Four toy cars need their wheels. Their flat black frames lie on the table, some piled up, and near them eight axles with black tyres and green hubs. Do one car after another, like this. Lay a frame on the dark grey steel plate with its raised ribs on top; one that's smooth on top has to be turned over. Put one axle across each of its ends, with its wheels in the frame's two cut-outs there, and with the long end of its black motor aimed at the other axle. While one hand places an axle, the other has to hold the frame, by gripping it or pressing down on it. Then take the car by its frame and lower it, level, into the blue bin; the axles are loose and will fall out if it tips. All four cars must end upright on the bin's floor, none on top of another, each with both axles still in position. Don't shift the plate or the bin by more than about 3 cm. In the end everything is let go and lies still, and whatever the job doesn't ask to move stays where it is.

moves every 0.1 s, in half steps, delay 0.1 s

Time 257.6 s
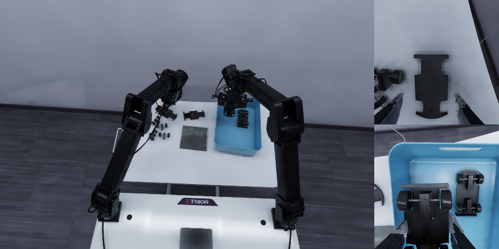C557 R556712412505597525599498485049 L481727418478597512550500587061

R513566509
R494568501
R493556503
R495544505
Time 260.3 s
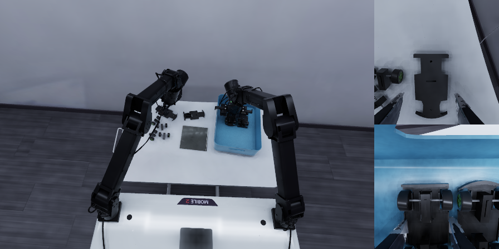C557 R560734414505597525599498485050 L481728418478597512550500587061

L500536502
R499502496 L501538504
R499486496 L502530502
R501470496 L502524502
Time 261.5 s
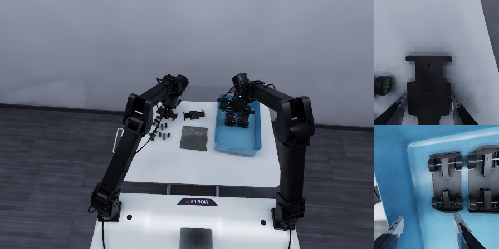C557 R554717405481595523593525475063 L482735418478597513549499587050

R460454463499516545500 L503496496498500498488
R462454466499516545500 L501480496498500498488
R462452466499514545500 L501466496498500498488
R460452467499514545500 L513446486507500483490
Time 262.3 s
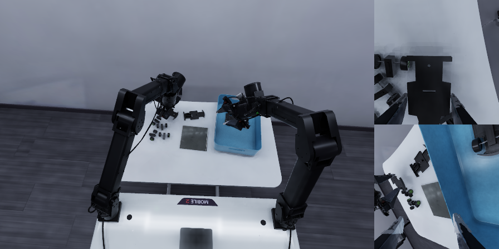C557 R542703390440575528562566457063 L484724412492598520547486587049

R460450467499514547500 L547454481527500457490
R458452467501514545500 L546454483528500455490
R457452469501514543500 L546454483528500455490
R462456476501510537500 L545454481530500455490
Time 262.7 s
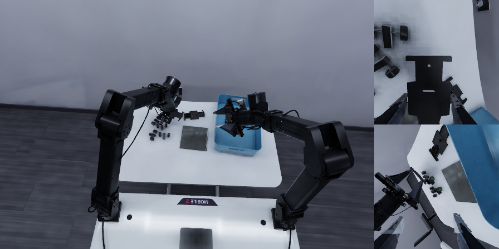C557 R534695382425555536535579451063 L491717405518592536538460583049

R467460483500508533500 L547452481529500457490
R472470488501506525500 L547452481529500457490
R474478489502504519500 L547452481530500455490
R476484495502502513500 L545450479530502455490
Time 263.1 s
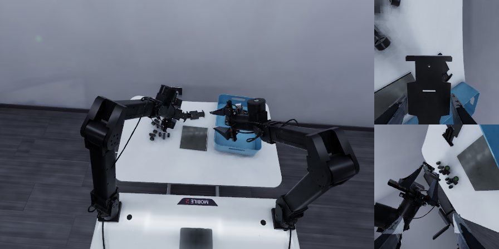C557 R530691379419545539522583449063 L496712400535581548527442577049

R481490502503502507500 L545448479530502455490
R489496504 L545446479530502455490
R493498503 L543446478530500455490
R496498501 L531458488521502467490
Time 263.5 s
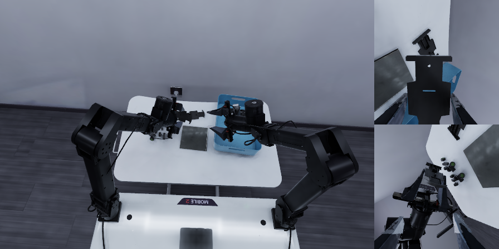C557 R527690379418542540518584449063 L502707395551562559511427568049

L527458489520502471490
L527460487520502471490
L525464487520502473490
L525464489519502475490
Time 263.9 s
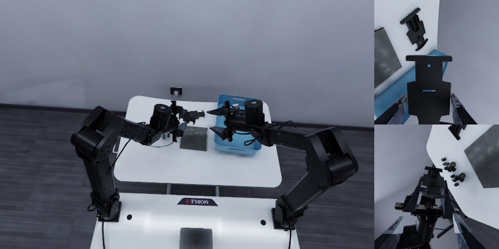C557 R527690379418541540518584450063 L507702391561545565497419559049

L518472489515502478490
L517476489512502482490
L511478494511502486490
L511480494511502488490
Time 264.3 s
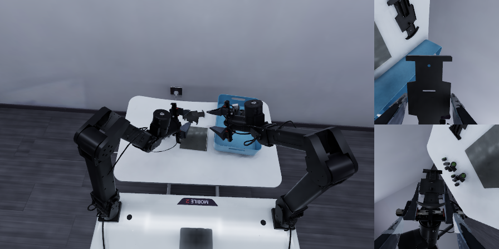C557 R527690379418541540518585450063 L509700389564537567490417555049

L512482492511502486490
L512486492511502488490
L509488496508502489490
L504488499507502493490
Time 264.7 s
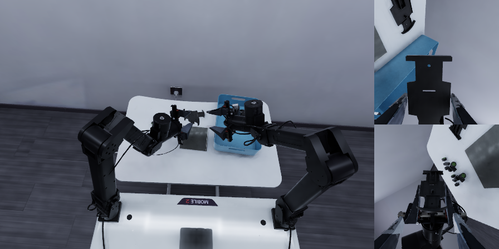C557 R527690379418541540518585450063 L511699388566531569485416552049

L504490499505502495490
L504490499505502497490
L504490499505502497490
L504490499505502497490
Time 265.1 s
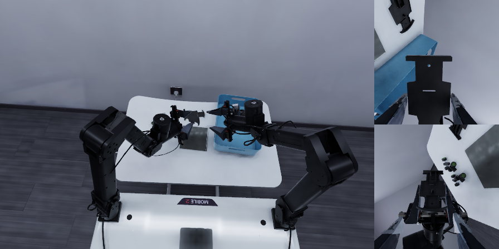C557 R527690379418541540518585450063 L511699388566530569484416551049

L502490498505502497490
L504490499505504497490
L504490499505504497490
L504488499505504497490
L504488499505504497490
L504488499505502497490
L504488499505502497490
L502488498505504497490
L504488499505504497490
L505488497505504497490
L504488499505502497490
L502488498505502497490
L504488499505504495490
L504488499505504497490
L504488499505504497490
L504490499505504497490
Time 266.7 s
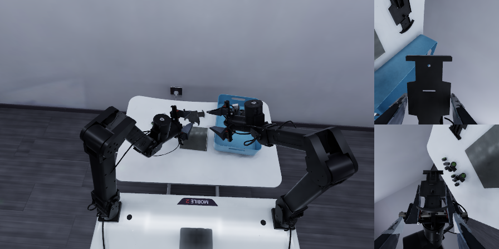C557 R527690379418541540518585450063 L511699388566530569484415551049

L504490499505504497490
L505490497505502497490
L505488497505504497490
L502488498505504497490
L502488498505504497490
L505488497505502497490
L505488497505504497490
L502488498505504497490
R489506502498498502500 L504488499505504497490
R479512504 L504488499505502497490
R471512504498496502500 L504488499505502497490
R472506509500496502500 L504488499505504497490
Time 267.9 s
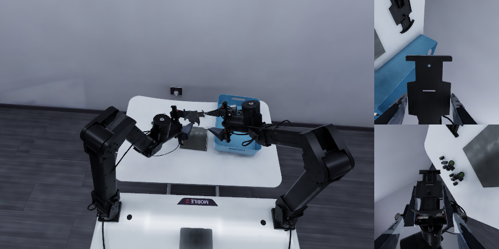C557 R524692379417541538518584448063 L511699388566530569484416551049

R476504509 L502488498505504497490
R486502507 L504488499505504497490
R489500506 L504488499505504497490
R488500508 L504488499505504497490
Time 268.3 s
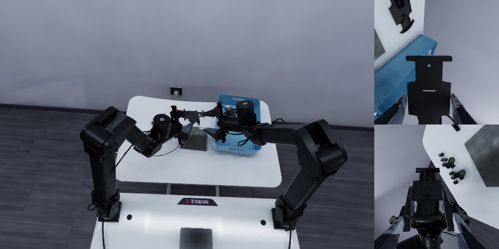C557 R520693380416541536519583448063 L511699388566530569484416551049

R484502507 L504488499505502497490
R491500506 L505488497505504497490
R494498507 L504488499505504497490
R494498507 L504488499505504497490
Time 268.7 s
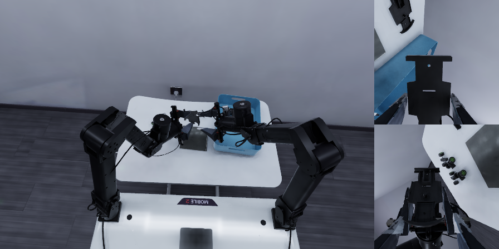C557 R518694380416541536519583448063 L511699388566530569484416551049

R494498507 L504488499505502497490
R495498505 L504488499505502497490
R499496506 L504488499505504497490
R499498504 L502488498505504497490
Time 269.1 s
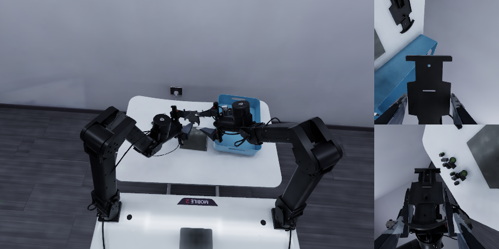C557 R517694380416541536519583448063 L511699388566530569484416551049

R501498504500502502467 L504488499505504497490
R501496504500502502467 L504488499505504497490
R502496502500500500480 L504488499505502497490
R504500501500500500488 L504486499505502497490
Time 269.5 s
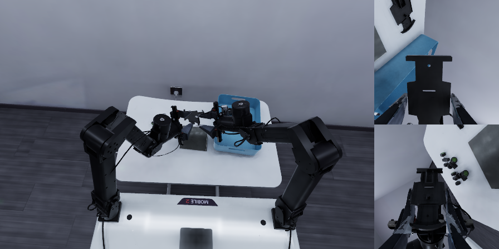C557 R517694381416540537518584448043 L511700388566530569485416551049

R504500501500500500488 L504486499505502495490
R502498500500500500488 L502488500505502497490
L502486500505502497490
L502486500505502495490
L502488498505502497490
L504486499505502495490
L502486500505502495490
L502486500505502497490
L504486499505504497490
L504488499505504497490
L504488499505504497490
L504486499505502497490
L504486499505502497490
L504488501505502497490
L502488500505502497490
L502488500505502497490
L502488500505502497490
L502488500505502497490
L502486500505502497490
L504488499505504497490
L504488499505502497490
L504488499
L502488500
L502490500
L502490500
L502488500
L504488501
L504490501505502497516
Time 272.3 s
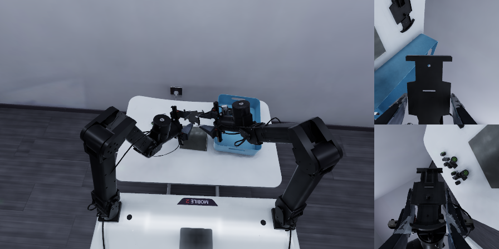C557 R517694380416540536518584449043 L511699388566529569484416551049

L502488500505502497516
L502490500502502498511
L502498498
L493494486
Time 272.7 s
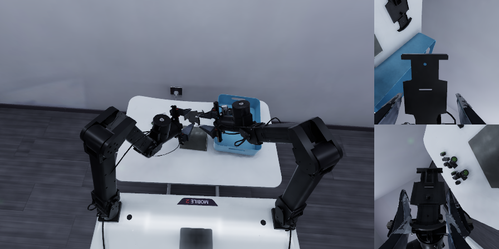C557 R517694380416540536518584448043 L511698388566528570483415550064

L482488476
R500504500503500495490 L464490466493504507500
R500508498506500489490 L451494461483504515500
R498516498515502478490 L453508470473506523500
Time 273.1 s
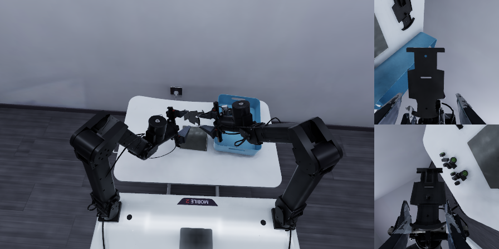C557 R517695380417542537520583449043 L505695383565532568486416553064

R493520494520502469490 L462524478466506528500
R493524494524502462490 L466534485463508529500
R497526495524502460490 L468532487463508529500
R496526497526502460490 L471530490463508529500
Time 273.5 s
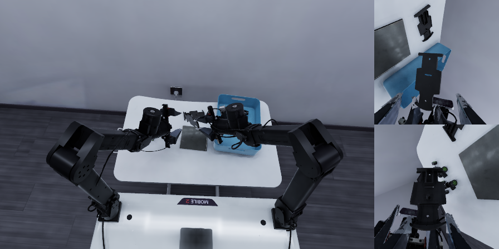C557 R516699379426552542535584457043 L499698381560553559499426567064

R496526497526502460490 L473528491463506529500
R496524497526502460490 L473530491463506529500
R499526496526502460490 L471536490463506529500
R499528496527504458490 L467536491463506529500
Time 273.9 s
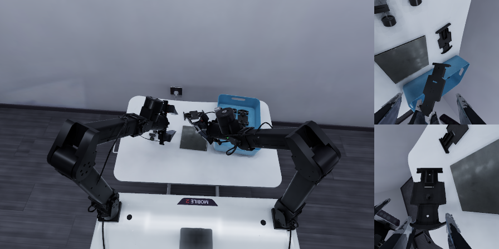C557 R514703377439561551554579470043 L494701382551574545512443581064

R499530496525504458490 L465534493463506529500
R501530496525504458490 L463534492463506529500
R500528498525504458490 L459536492463506529500
R500526498527504458490 L453540492461506529500
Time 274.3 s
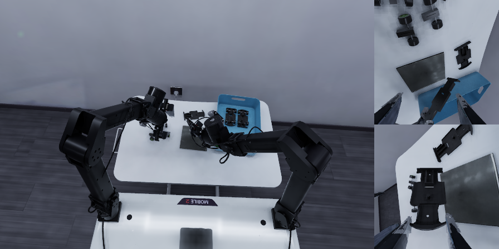C557 R513708376456566561572567481043 L489707383537589526523464590064

R500524498526504460490 L446544495463504529500
R500522500526504464490 L438548496468504526500
R500518502523504466490 L433550497473504521500
R500512502520504473490 L445540497481504514500
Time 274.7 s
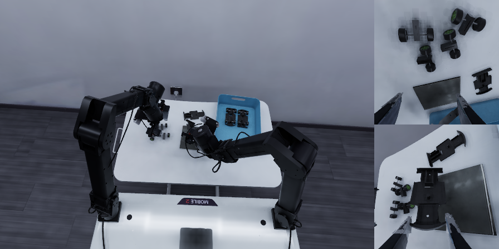C557 R512714374473564572587548490043 L477716384521598506529488595064

R500514500520504469490 L451538498486504509500
R500520500523504466490 L453538501488502508500
R501524496526504460490 L462538498491502506500
R501524496528504461490 L468532498493502505500
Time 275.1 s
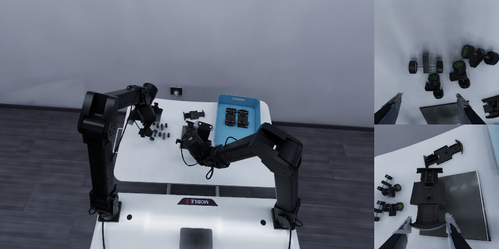C557 R511718373484560578594533494043 L470722386516599500530495595064

R500522498528504461490 L484524497
R500522498526506462490 L495520493
R502520498523506468490 L498514491
R504518499520504473490 L498508491
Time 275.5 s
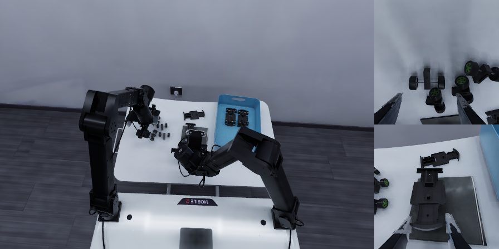C557 R510724372498549587599510497043 L467726386515599499530496595064

R506508501514504482490 L498506491
R506504501511504488490 L498504491
R504506501508504491490 L498504491
R506512499506504491490 L498504489
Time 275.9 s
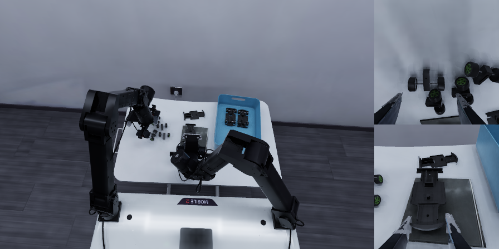C557 R509726372502544590600502497043 L467727386515599499530496595064

R506508499506502493490 L498504489
R506508499505502495490 L498504491
R506510499505504497490 L498502491
R507508497 L498502491
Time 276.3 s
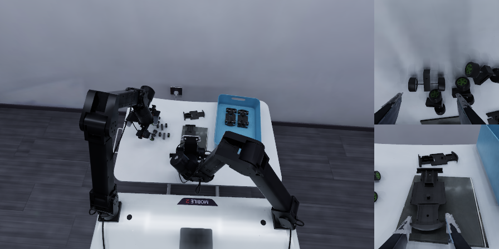C557 R509728372503543590600500497043 L467727386515599499530496595064

R506502499 L498502491
R506500501 L498502491
R506500499 L498502491
R506498499 L500502492
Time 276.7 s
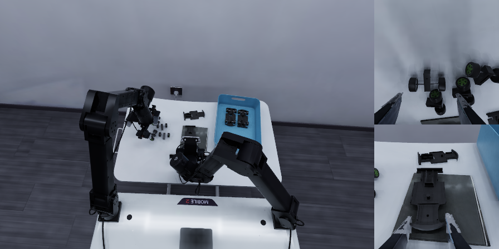C557 R509729372503543590600499497043 L467727386515599499531497595064

R506498499 L499502494
R508498500
R508498500
R508498500
R508498500
R508498500
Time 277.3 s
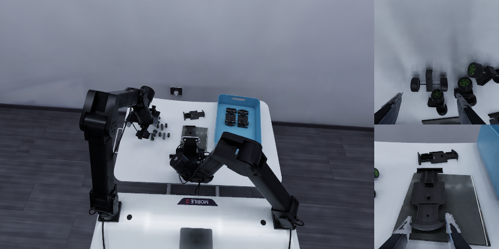C557 R509729372503543590600499496043 L467727386515599498531497595064

R506500499
R502500500
hold
hold
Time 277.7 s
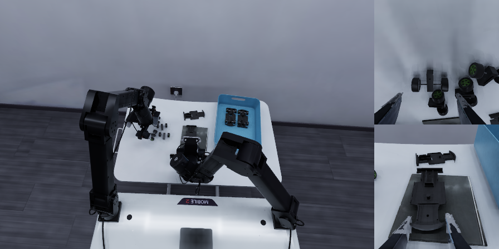C557 R510729372505542591600499495043 L467727385515599498531498595064

hold
R500510500498500500490 L502512500
R500522500 L504526499
R500526500496500501490 L506534501
R500522500 L507532504
R498514502 L505522505
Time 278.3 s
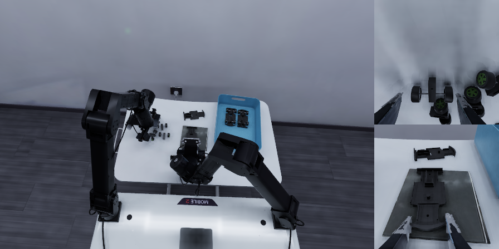C557 R510732372506543590600498495043 L467732385515599496531499595064

R498510500 L505516505
R498508500 L503508505
R498506500 L503504505
R498506500 L502500502500498500478
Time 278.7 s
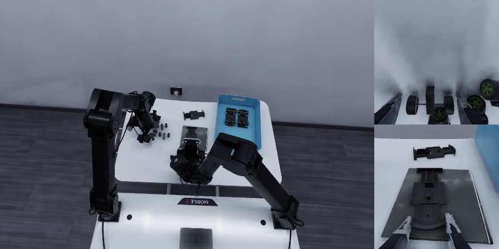C557 R510733372506542590600499494043 L467735385515599497531498595064

R498506498 L502500502500498500478
R498506498 L501498504500498500487
R498506498 L501498504502498500492
R498506498 L499482504502498500492
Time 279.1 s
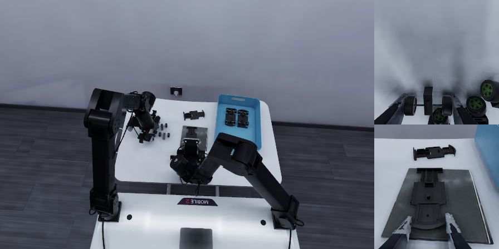C557 R510733372506542590600499494043 L467735385515599497530499595050

R498506498 L497468504502498500492
R498506498 L512454500502512500490
R498506498 L529450498504528501490
R498506498 L544462493504538503490
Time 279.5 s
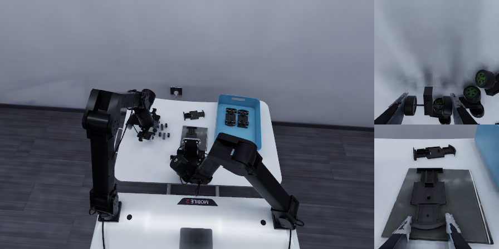C557 R510733372506542590600499494043 L468730385515599496534499594050

R498506498 L547474491504542503490
R498506500 L547484491505544503490
R500504500 L547490491505544503490
R500504500 L547494491503542505490
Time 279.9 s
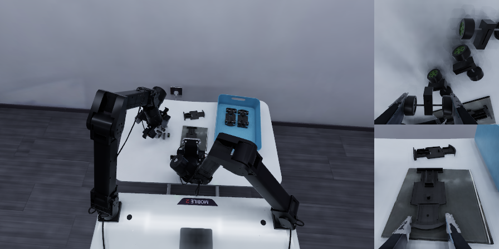C557 R510733372506542590600499494043 L477726383513599495557497582050

R500504498 L547496491503542505490
R500504498 L547498491503542505490
L547498491504544503490
R500504500 L549498491504544503490
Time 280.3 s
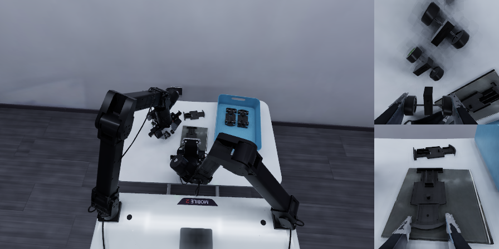C557 R510733372506542590600499494043 L487725380509599493577497563050

R500504500 L546498493505544503490
L549498491505542503490
L549500491505542503490
L548502493504544503490
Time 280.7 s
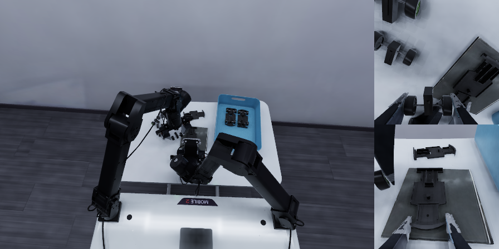C557 R510733372506542590600499494043 L496726378506600492592497540050

L548502493503544505490
L544502493503540505490
L538502491505536503490
L523502497504524501490
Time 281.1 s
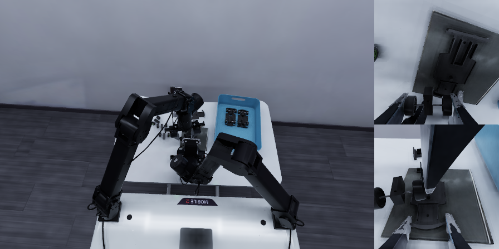C557 R510733372506543590600499494043 L505727376503600492599498515050

L518502502504520501490
L520504502504518503490
L516504501504514503490
L515504499502510500490
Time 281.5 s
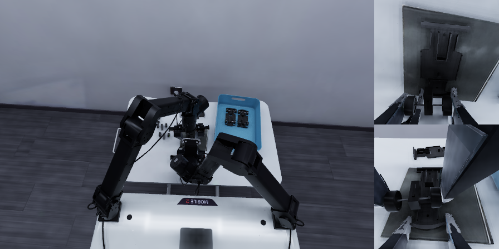C557 R510733372505543590600499494043 L509728375501600493600499502050

L510506502502508500490
L509508504502508500490
L507510504504506501490
L505510505
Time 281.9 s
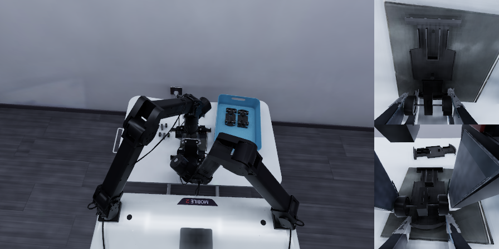C557 R510733372505543590600499494043 L510730375500600492600500497050

L503508505
L503504505
L503500505
L503500505
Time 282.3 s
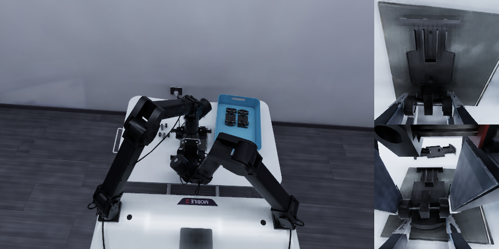C557 R510733372505543590600499495043 L511731375500600493600500496050

L503498505
L503498505
L503498505
L503498505
L503498505
L503498505
L503498505
L503498505
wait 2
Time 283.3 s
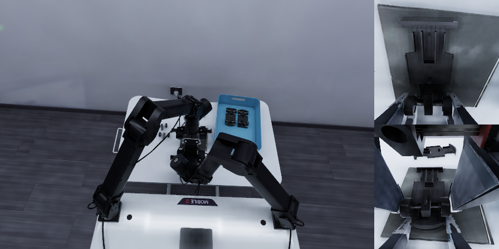C557 R510733372505543590600499495043 L511731375500600494600500496050

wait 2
L502504502
L504510503
L502512502
L502510500
L502504500
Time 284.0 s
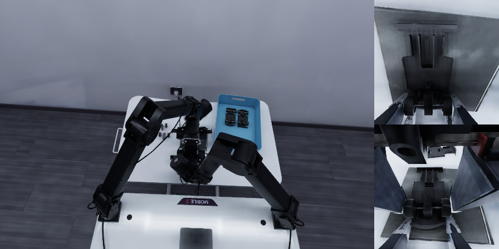C557 R510733372505543590600499495043 L511733376500600494600500496050

L500504500
L498502500500500500516
L498500500500500500516
L498500500498500500511
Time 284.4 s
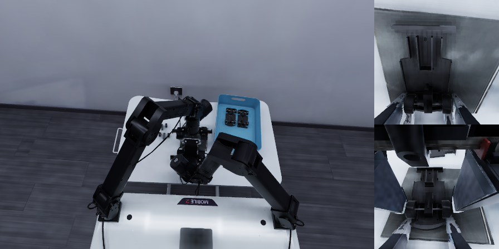C557 R510733372505543590600499495043 L512733376500600495600500496059

hold
L498492498
L498482498
L498468500
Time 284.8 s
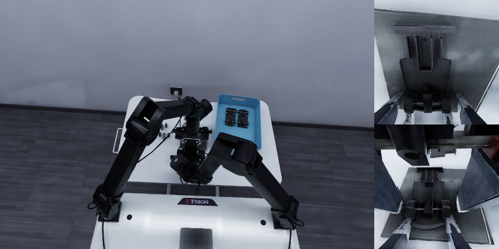C557 R510733372505543590600499495043 L512733376500600494600500496065

L498454502
L471454511
L443460517502502500500
L429468520
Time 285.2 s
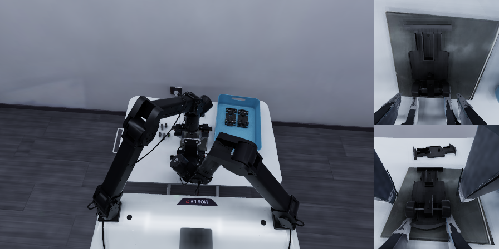C557 R510733372505543590600499495043 L510727376500600494600499495065

L424480521502502502496
L426492522502504500500
L428498522502506500500
L454496515
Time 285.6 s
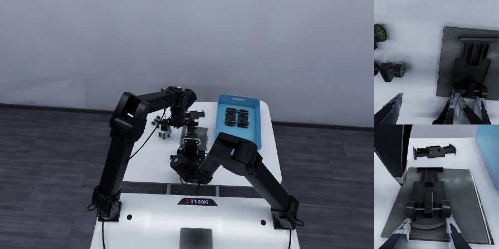C557 R510733372505543590600499495043 L493725381499600494600501495062

L463496513
R500498498 L463498511
L461498512502504498500
L467496512
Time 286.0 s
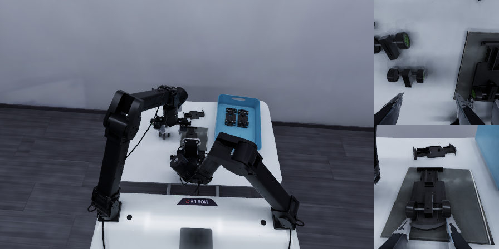C557 R510733372505543590600499495043 L487725383498600495600501492062

L476498509
L480500506
L483500505
L485498505
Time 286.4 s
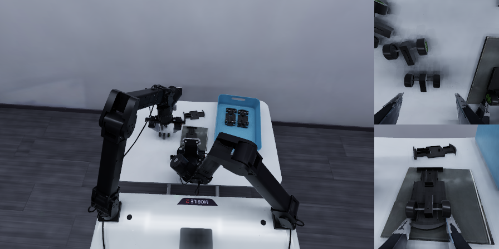C557 R510733372505543590600499495043 L482726384498600495600501491062

L487496505
L491500504
L493506503
L496504501
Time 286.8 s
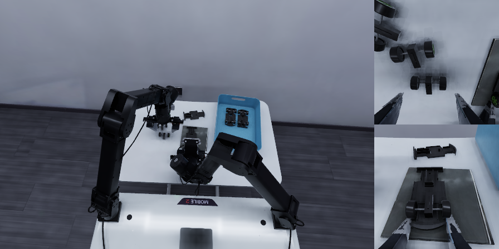C557 R510733372505543590600499495043 L480726385499600496600501491062

L498504500
L498504500
hold
hold
